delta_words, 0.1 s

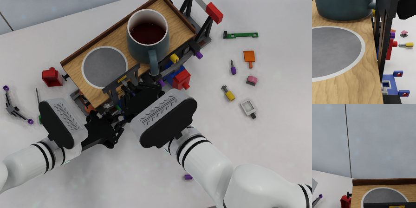R -53 730 258, -53 50 68, 78 -1 62, 7. L -80 869 231, 62 61 49, 62 -1 -78, 11. Camera 922, 0 96 30, 100 0 0

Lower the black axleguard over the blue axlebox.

R left 2 up 1 near 2 tipleft 1 close 7 L up 2 away 1 tipnear 1 tipleft 1 close 11
